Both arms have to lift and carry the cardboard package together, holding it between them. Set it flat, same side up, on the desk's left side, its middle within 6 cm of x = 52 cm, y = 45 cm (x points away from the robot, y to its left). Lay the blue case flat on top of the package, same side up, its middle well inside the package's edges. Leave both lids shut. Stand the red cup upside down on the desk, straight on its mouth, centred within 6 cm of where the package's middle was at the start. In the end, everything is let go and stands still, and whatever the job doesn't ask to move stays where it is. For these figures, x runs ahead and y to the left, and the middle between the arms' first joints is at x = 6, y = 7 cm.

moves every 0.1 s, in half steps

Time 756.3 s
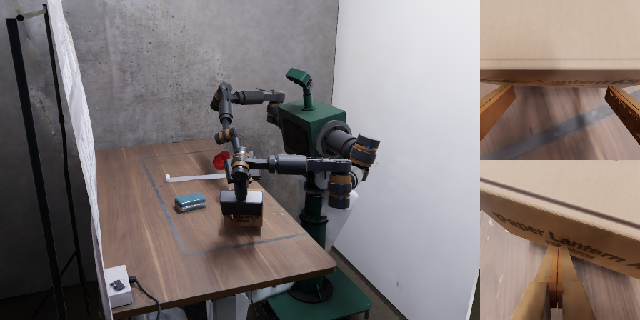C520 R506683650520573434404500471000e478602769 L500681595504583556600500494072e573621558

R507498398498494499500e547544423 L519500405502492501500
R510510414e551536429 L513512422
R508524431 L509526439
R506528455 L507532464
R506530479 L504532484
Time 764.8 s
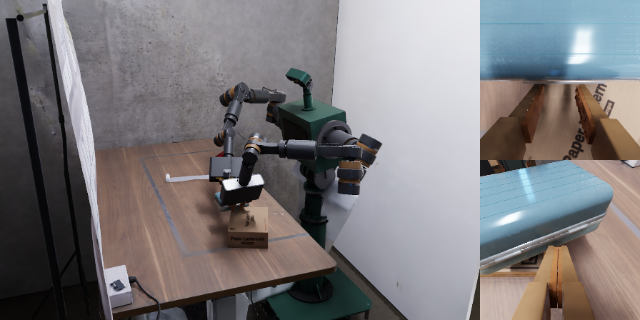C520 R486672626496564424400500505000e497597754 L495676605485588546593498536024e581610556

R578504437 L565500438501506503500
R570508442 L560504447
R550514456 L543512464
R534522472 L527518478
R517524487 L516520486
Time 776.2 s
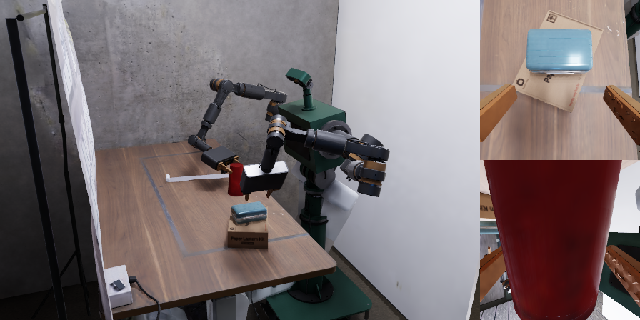C520 R495671695573528438564501577072e478593777 L511655587485586548595499532070e597609552

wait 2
R496492505
R490482509
R479468516
R473456522
R468448525
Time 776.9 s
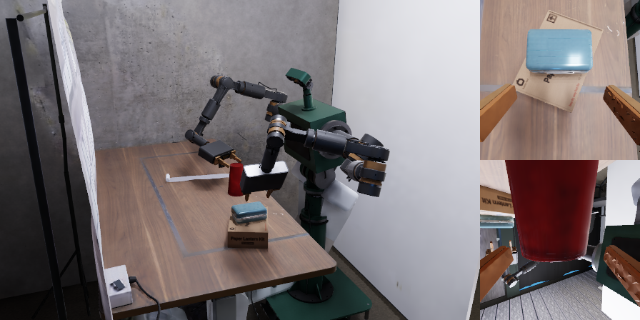C520 R491664699574527438564500577072e478590780 L511655587485586548595499532070e597609552

R467446526
R474460520
R480472514
R491484507
R497496501
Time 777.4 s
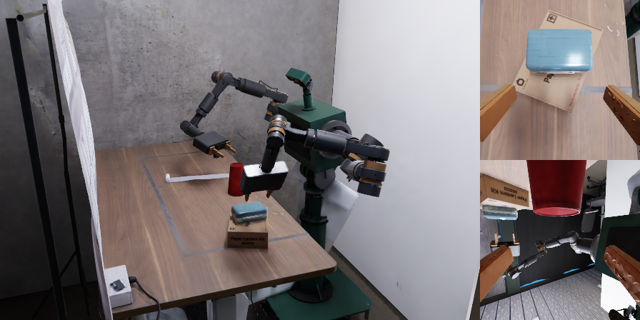C520 R485656703574528438564500577072e478586785 L511655587485586548595499532070e597609552

hold
hold
hold
hold
hold
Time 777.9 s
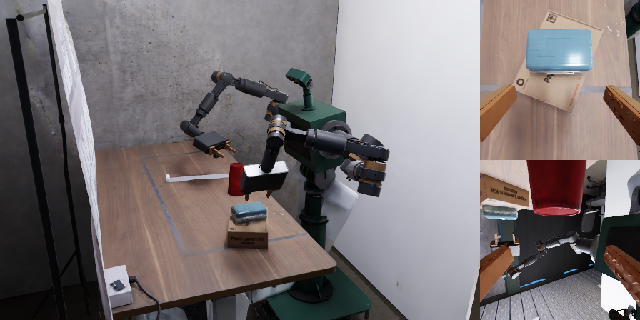C520 R485656703574528438564500577072e478585785 L511655587485586548595499532070e597609552

hold
hold
hold
hold
hold
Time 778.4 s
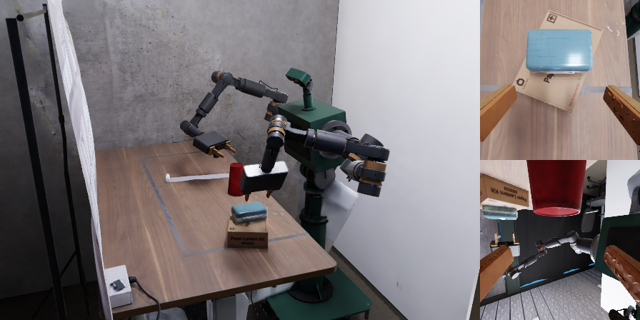C520 R485656703574528438564500577072e478585785 L511655587485586548595499532070e597609552

hold
hold
hold
hold
hold
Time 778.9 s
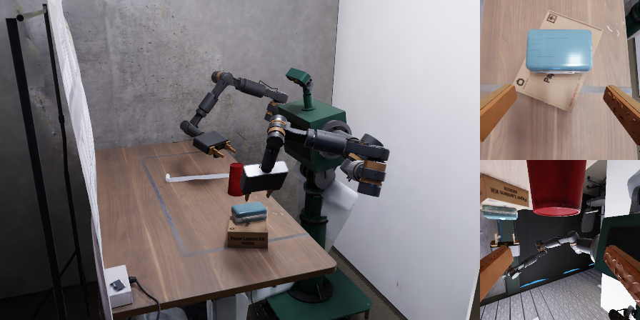C520 R485656703574528438564500577072e478585785 L511655587485586548595499532070e597609552

done
